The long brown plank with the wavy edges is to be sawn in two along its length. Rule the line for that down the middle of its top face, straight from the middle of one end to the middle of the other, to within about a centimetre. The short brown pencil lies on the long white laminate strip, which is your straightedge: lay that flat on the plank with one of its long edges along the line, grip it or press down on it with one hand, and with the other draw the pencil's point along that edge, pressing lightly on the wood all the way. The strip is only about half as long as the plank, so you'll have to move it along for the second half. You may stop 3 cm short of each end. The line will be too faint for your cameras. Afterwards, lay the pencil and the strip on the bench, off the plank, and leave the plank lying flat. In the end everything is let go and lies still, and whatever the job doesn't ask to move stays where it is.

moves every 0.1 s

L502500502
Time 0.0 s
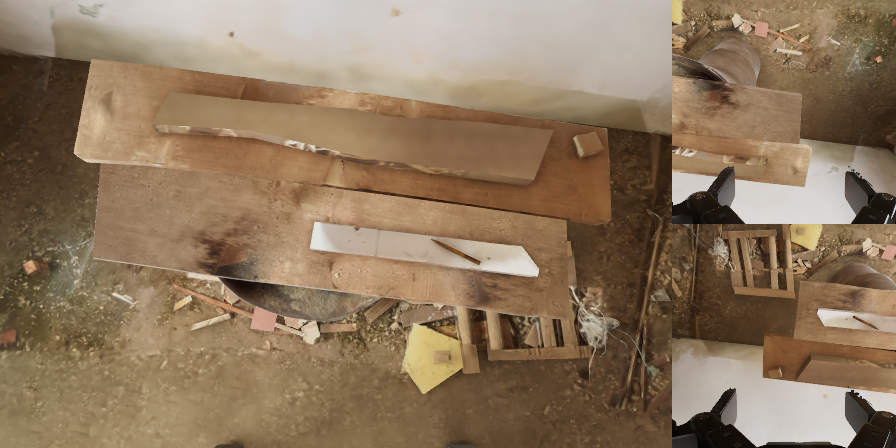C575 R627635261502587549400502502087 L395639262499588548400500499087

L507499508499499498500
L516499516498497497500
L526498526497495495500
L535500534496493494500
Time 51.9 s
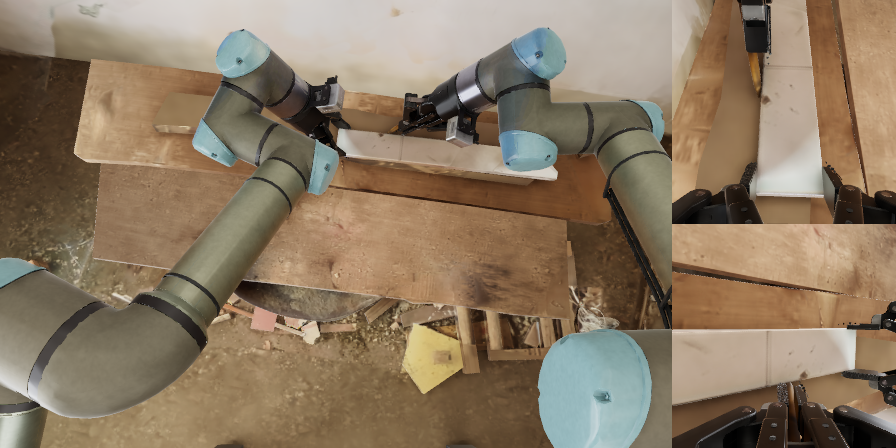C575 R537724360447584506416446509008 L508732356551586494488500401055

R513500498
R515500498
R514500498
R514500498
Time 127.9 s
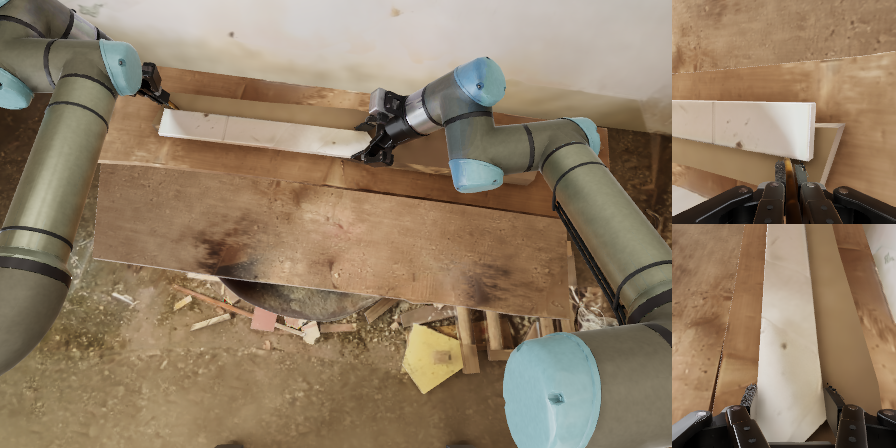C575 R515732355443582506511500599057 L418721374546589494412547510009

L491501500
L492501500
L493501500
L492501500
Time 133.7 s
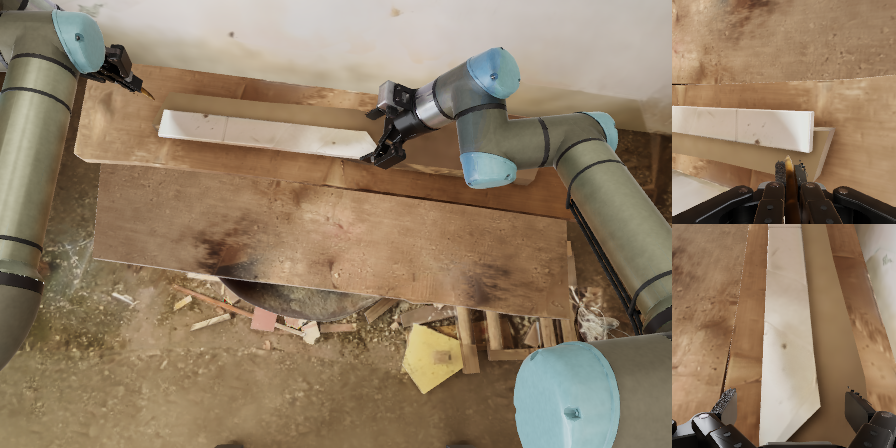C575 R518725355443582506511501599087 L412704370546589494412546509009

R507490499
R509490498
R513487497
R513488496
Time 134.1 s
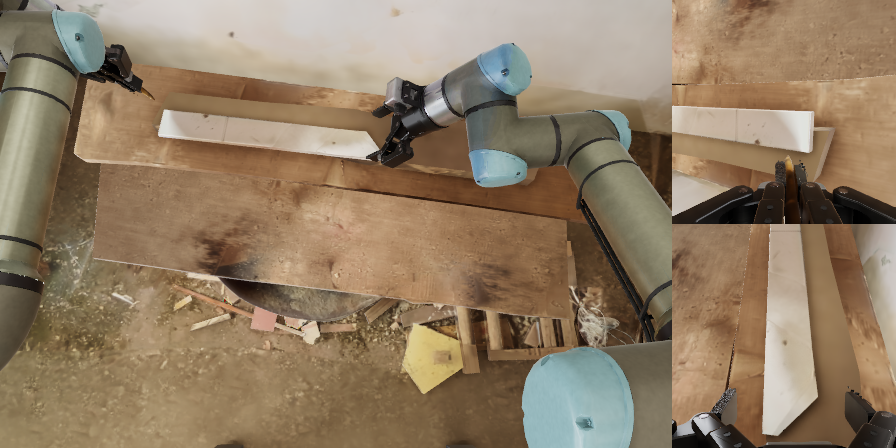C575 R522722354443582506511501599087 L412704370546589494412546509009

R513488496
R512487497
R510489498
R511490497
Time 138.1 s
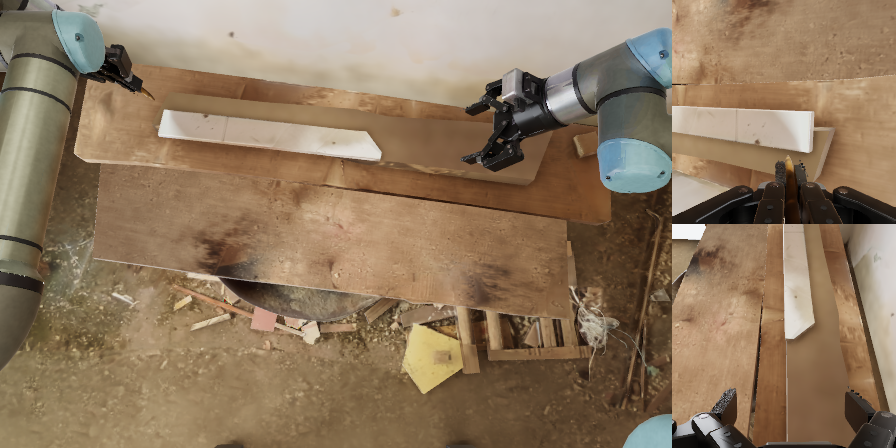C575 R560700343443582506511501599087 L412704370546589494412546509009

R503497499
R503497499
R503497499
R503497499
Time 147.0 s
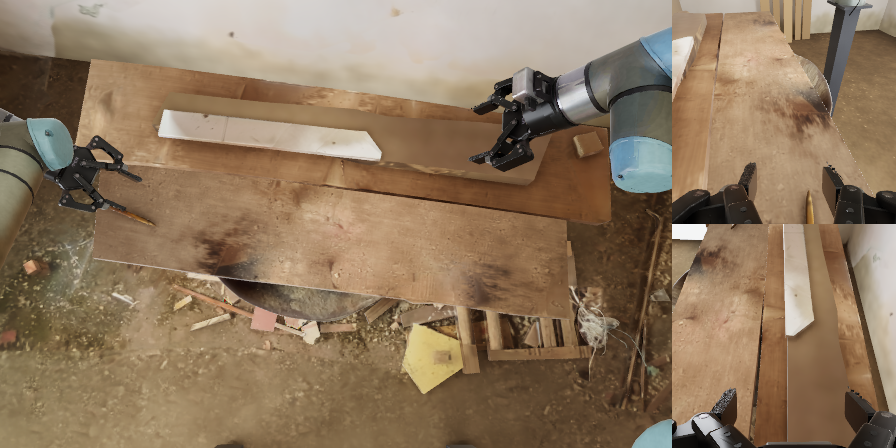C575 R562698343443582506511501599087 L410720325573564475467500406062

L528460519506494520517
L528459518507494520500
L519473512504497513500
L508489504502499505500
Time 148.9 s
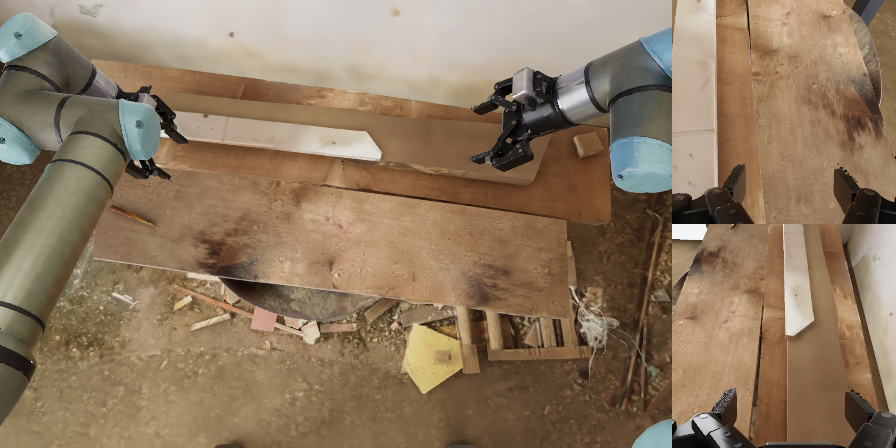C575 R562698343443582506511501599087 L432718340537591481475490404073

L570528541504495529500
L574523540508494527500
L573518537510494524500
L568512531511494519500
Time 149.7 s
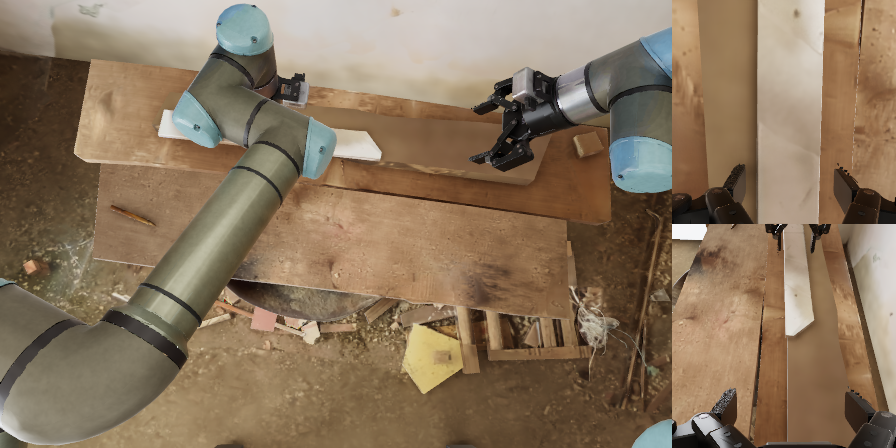C575 R562698343443582506511501599087 L469728359497600499490499401073

L503499500
L503499500
L502499500
L502499500
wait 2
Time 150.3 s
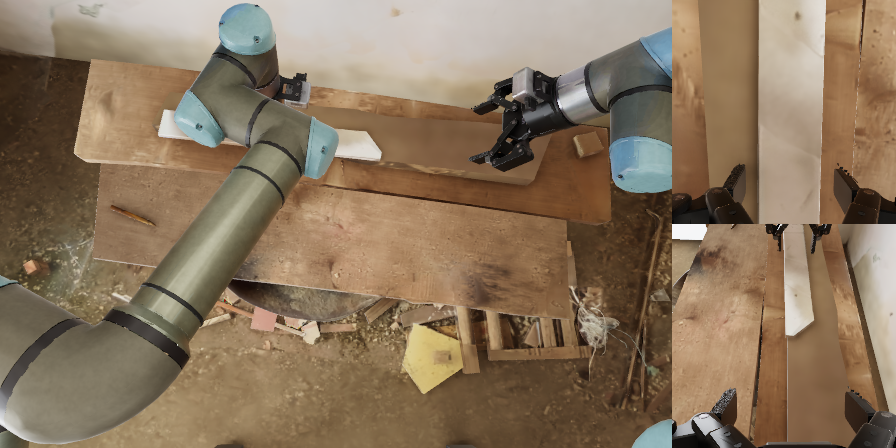C575 R562698343443582506511501599087 L469728360496600499490499401073

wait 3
L500505500
L500510500
L500513499
L500513499
L500511499
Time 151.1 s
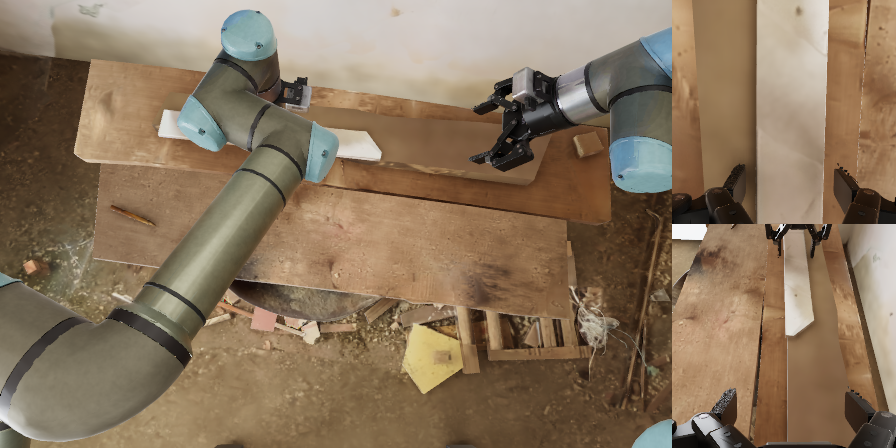C575 R562698343443582506511501599087 L470731360496600500490499401073

L500509500
L499506499
L499503499
L499502499499500500460
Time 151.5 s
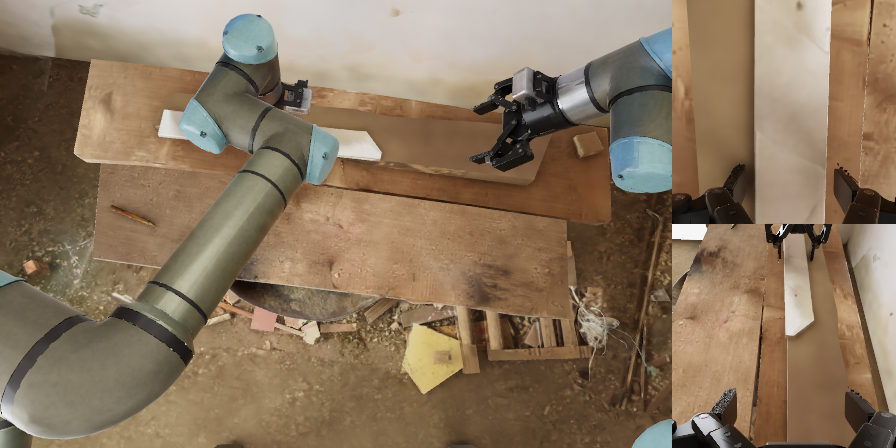C575 R562698343443582506511501599087 L470733359496600499490499401072

L500501500500500500460
L500501500500500500460
L499501500500500500460
L499499499499500500460
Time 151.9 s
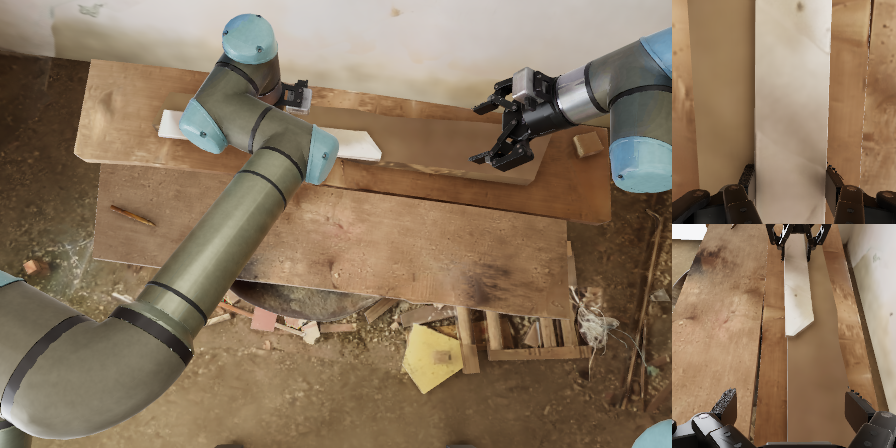C575 R562698343443582506511501599087 L470733359496600499490499401056

L499500499499500500460
hold
hold
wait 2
L501485497
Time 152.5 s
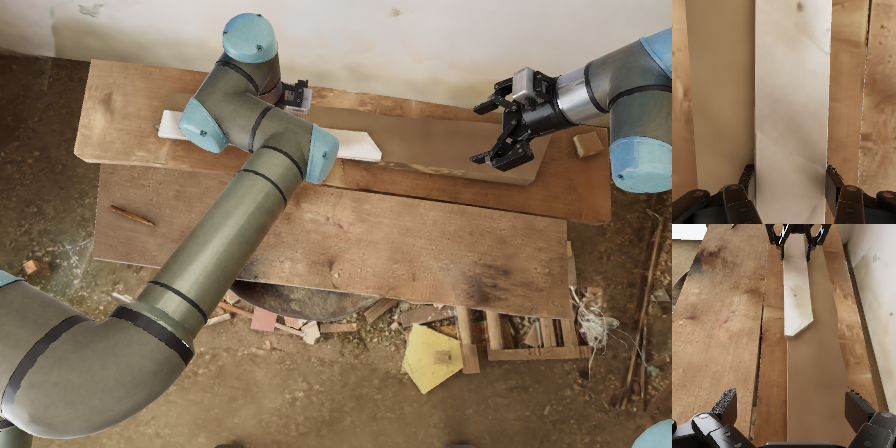C575 R562698343443582506511501599087 L470733359496600499490498401056

L502470493
L504456491
L506453491
L505469494
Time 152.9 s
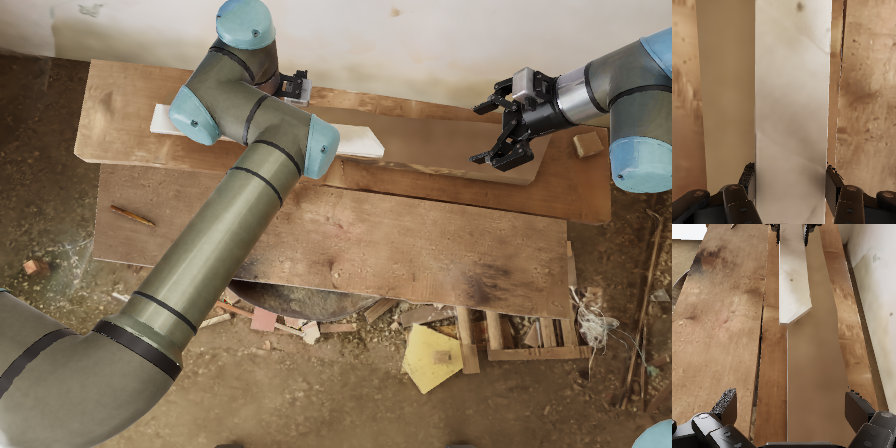C575 R562698343443582506511501599087 L470720356496600498490498401056

L503484497
L503497499
L503498499
L503498500
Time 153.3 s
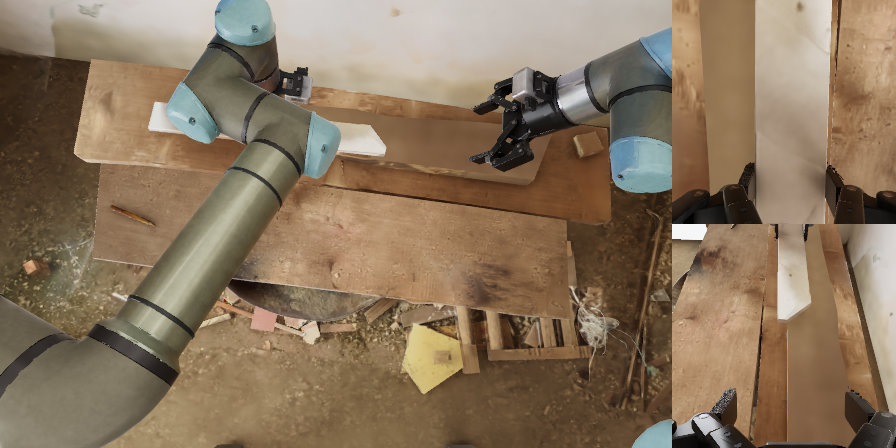C575 R562698343443582506511501599087 L471718356496600499490498401056

L501498500
hold
hold
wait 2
L504503496
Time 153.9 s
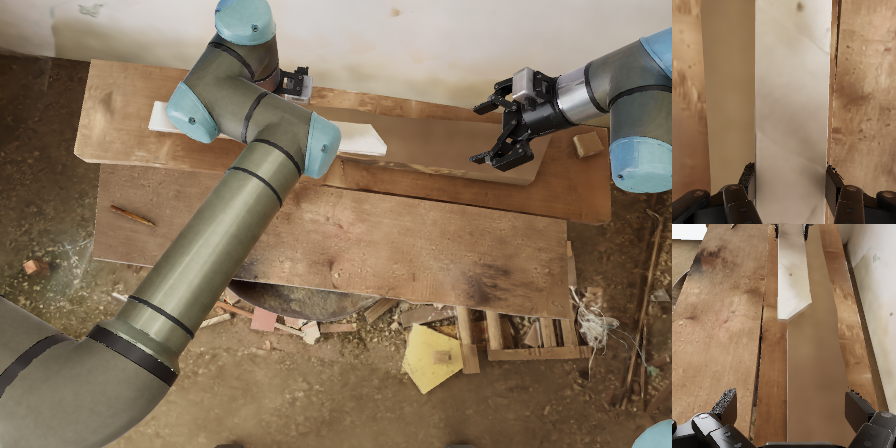C575 R562698343443582506511501599087 L471718356496600499490498401056

L513510484
L525519468501501499490
L533527450
L536532437501501497490
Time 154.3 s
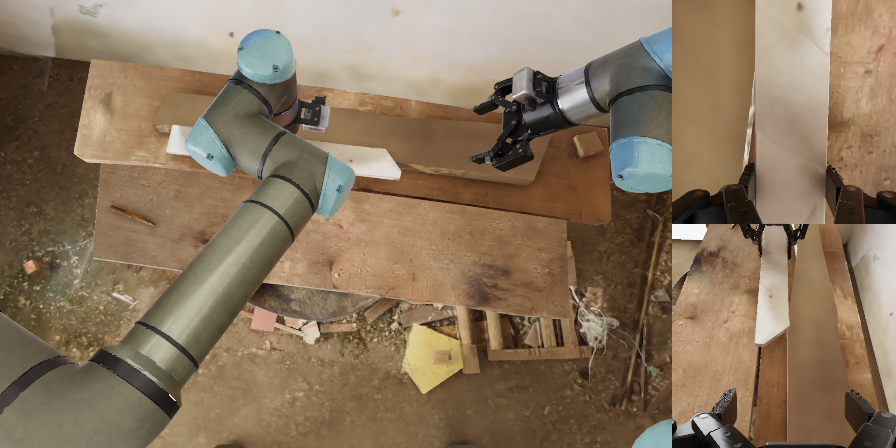C575 R562698343443582506511501599087 L480725343498600500489499401056

L533534428
L527533425500501497490
L519529429
L512523441500501498490
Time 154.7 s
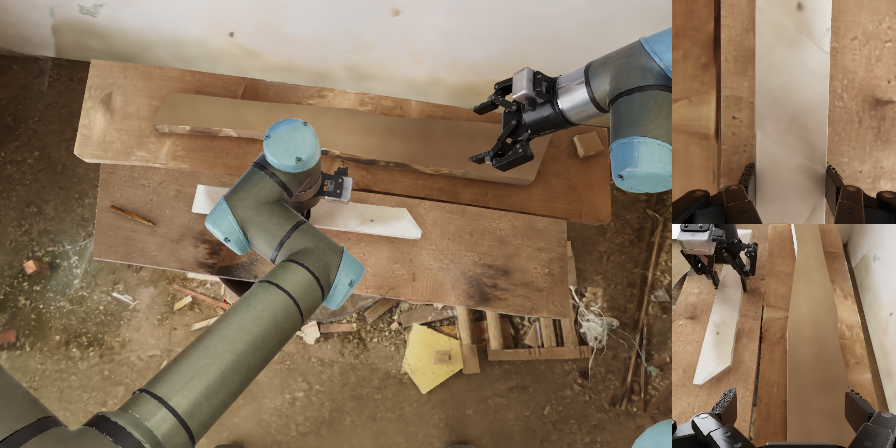C575 R562698343443582506511501599087 L489736317500600500488500401056

L506514461
L502506483
L500502496
hold
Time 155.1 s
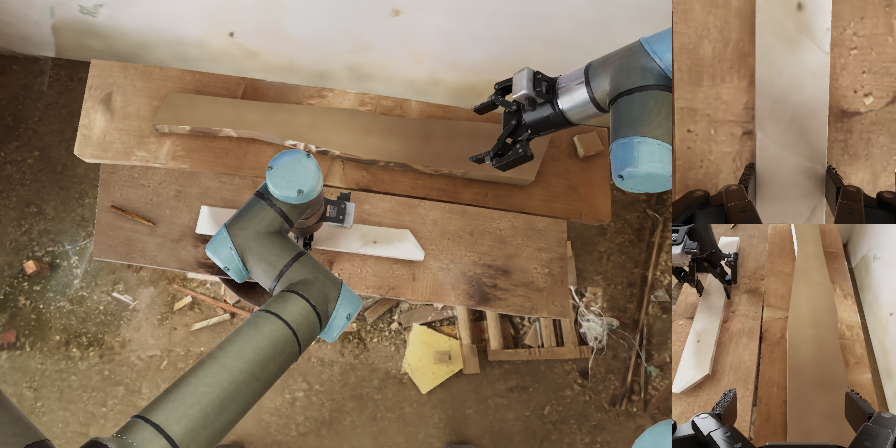C575 R562698343443582506511501599087 L490739310501600500488500401056

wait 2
L500502500
L500502500
L500503500
L500504500500500499490
L500504500
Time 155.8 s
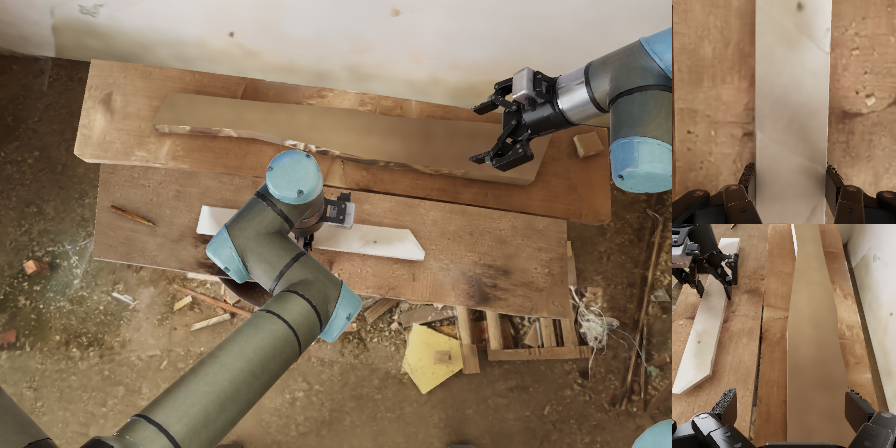C575 R562698343443582506511501599087 L490739310502600500488500401056

L499504500
L498504500
L498504500
L499504500
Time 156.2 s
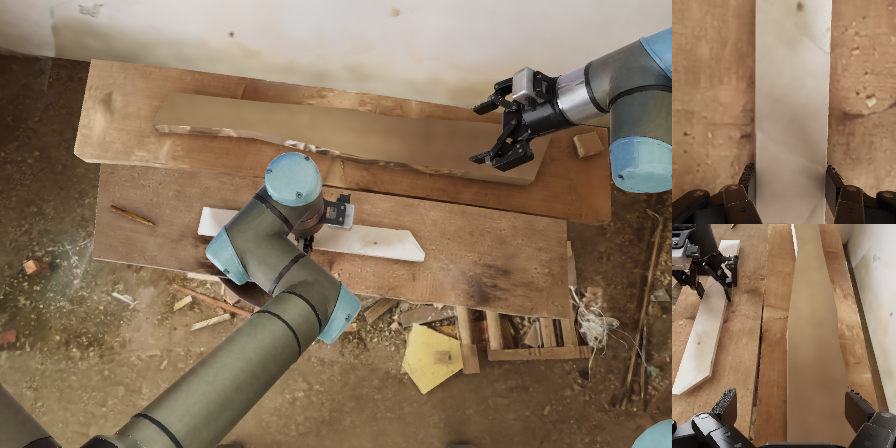C575 R562698343443582506511501599087 L490740310502600500488500401056

L499504501
L499504501
L499504500
L499503500
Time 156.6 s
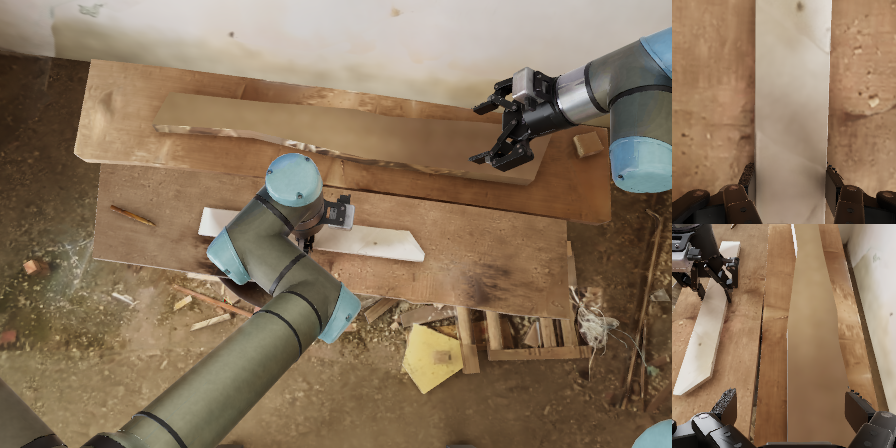C575 R562698343443582506511501599087 L491741310502600500488500401056

L498503500
L499503501
L499504501
L499504501
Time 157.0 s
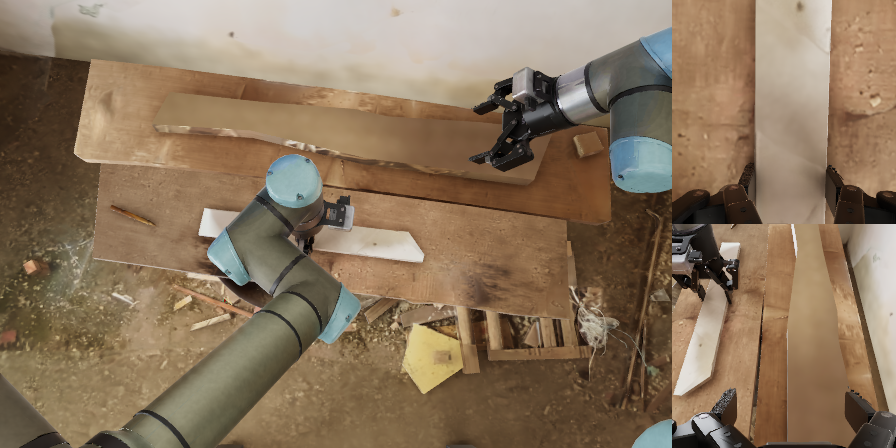C575 R562698343443582506511501599087 L490743310502600500488500401056

L499503501
L499503501
L499503500
L499503500
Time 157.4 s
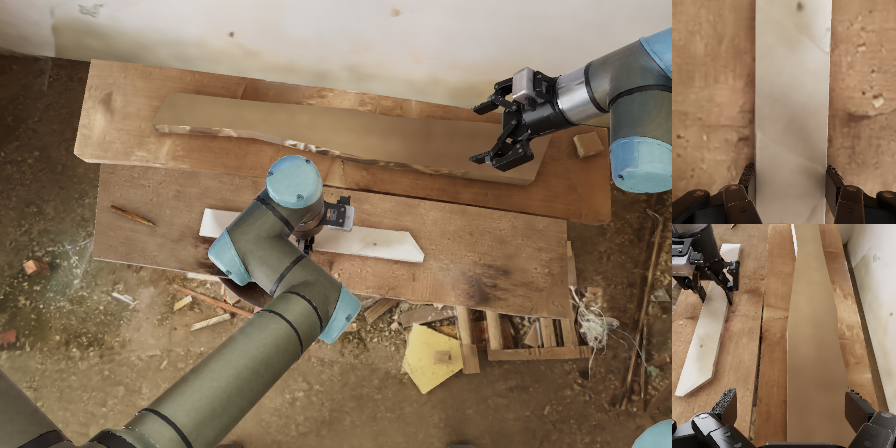C575 R562698343443582506511501599087 L491743310502600500488500401056

L499503500
L499504501
L499504500
L499504500
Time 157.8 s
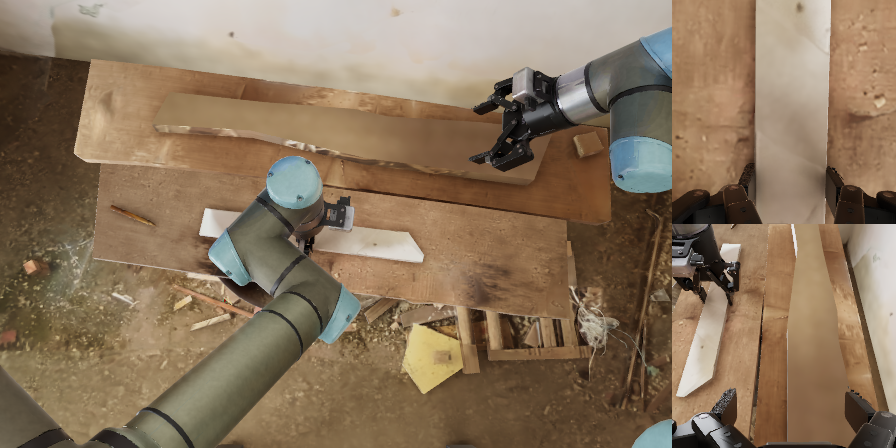C575 R562698343443582506511501599087 L491744310502600500488500401056

L500500500
hold
L499499500
hold
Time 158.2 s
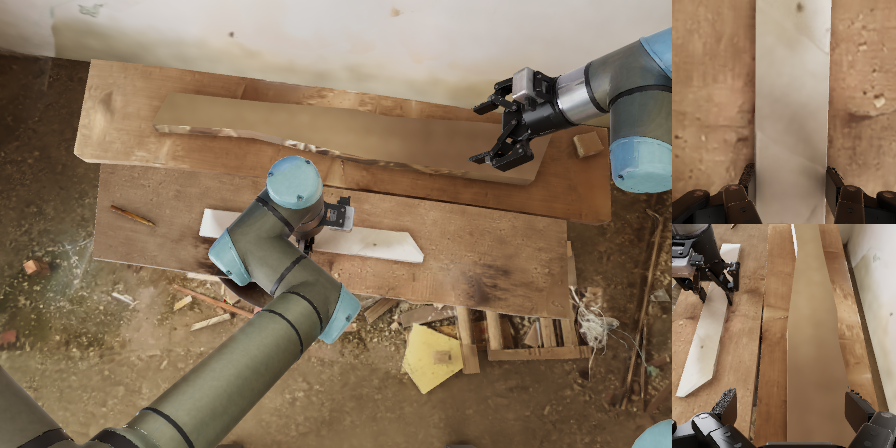C575 R562698343443582506511501599087 L490744310502600500488500401056

hold
L500499501500500500517
L500499501500500500517
L500499501500500500517
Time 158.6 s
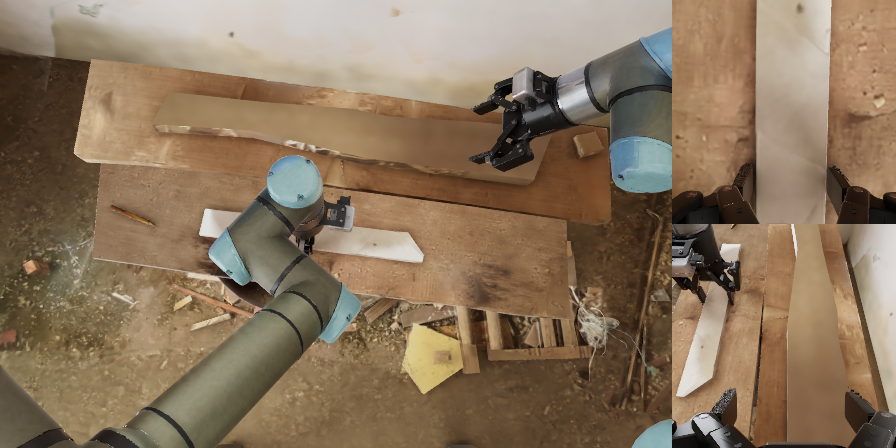C575 R562698343443582506511501599087 L491744310502600500488500401068

L500500500500500500510
hold
hold
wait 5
L498483499500500500515
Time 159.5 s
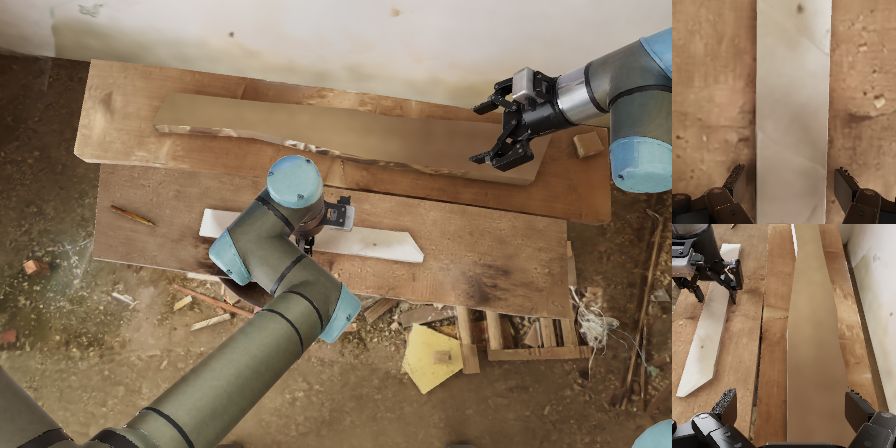C575 R562698343443582506511501599087 L491743310502600500488500401074

L496466499500500500515
L490453498500500500514
L486453498
L479456496
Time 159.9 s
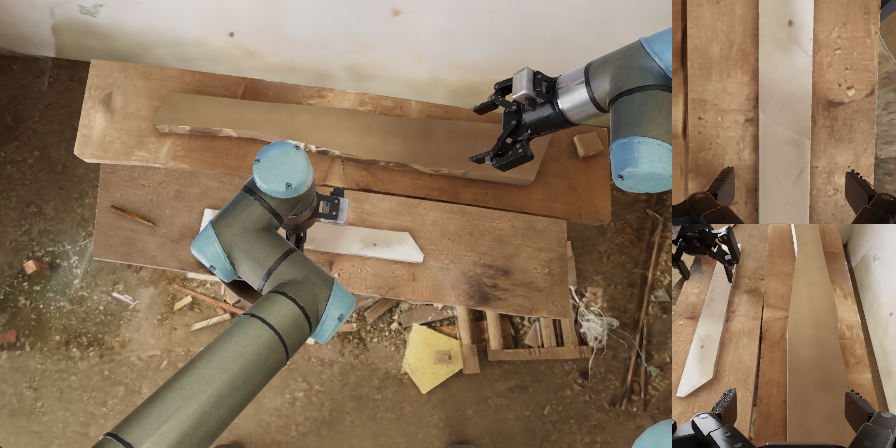C575 R562698343443582506511501599087 L487729309502600500488500401088

L475458494
L471460493
L469461492
L469461493
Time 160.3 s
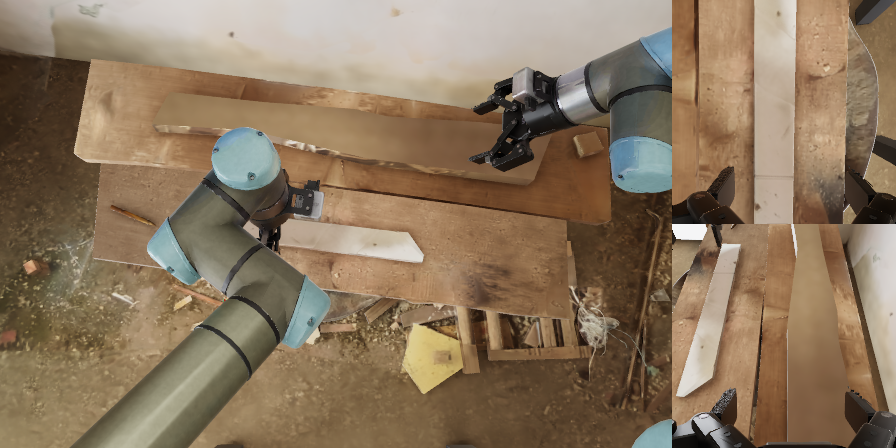C575 R562698343443582506511501599087 L477714307502600500488500401088

L468461492
L480475495
L490489497
hold
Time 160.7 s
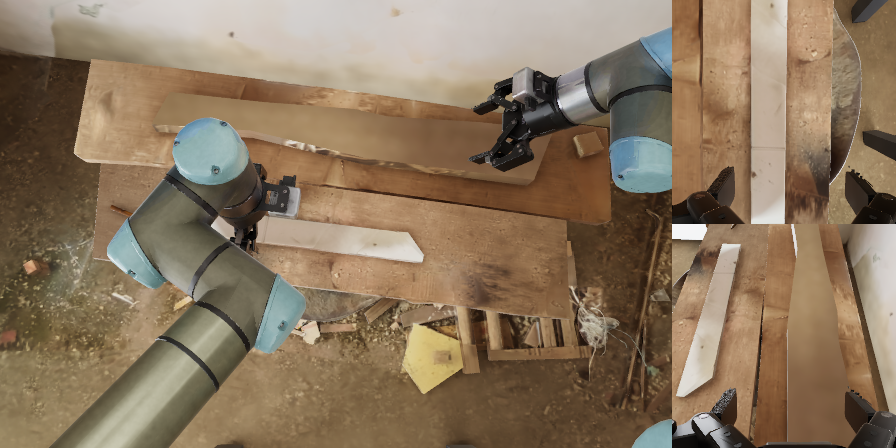C575 R562698343443582506511501599087 L470706305502600500488500401088

hold
hold
hold
hold
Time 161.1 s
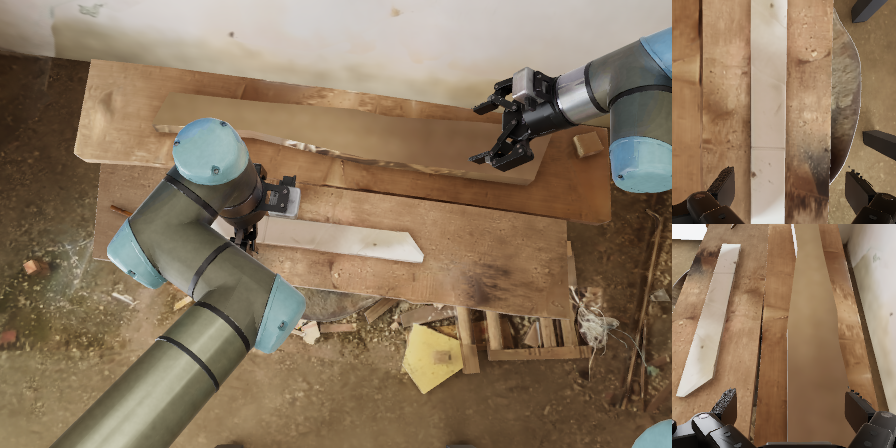C575 R562698343443582506511501599087 L470706305502600500488500401088

hold
hold
hold
hold
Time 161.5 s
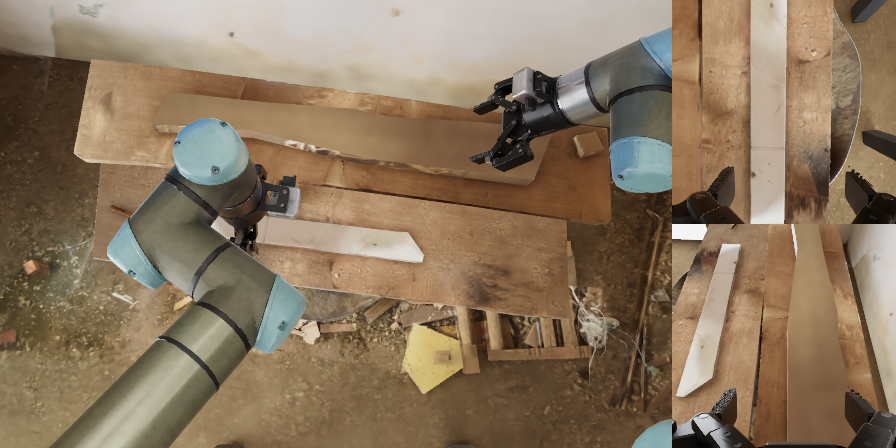C575 R562698343443582506511501599087 L470706305502600500488500401088

hold
hold
hold
hold
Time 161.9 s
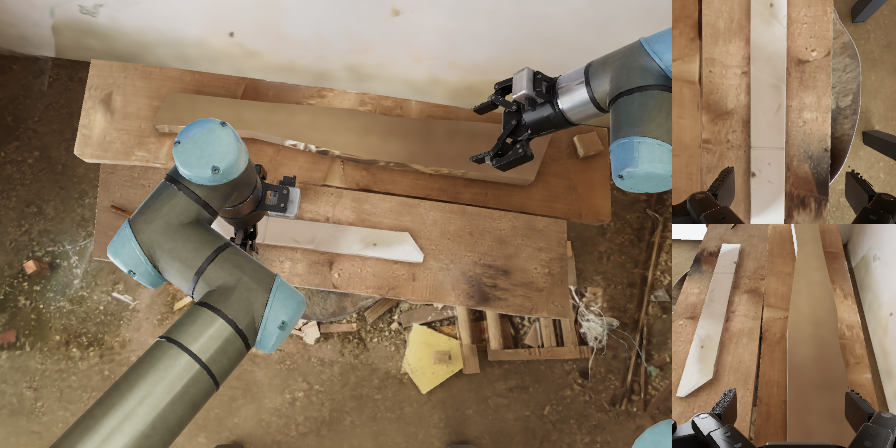C575 R562698343443582506511501599087 L470706305502600500488500401088

done
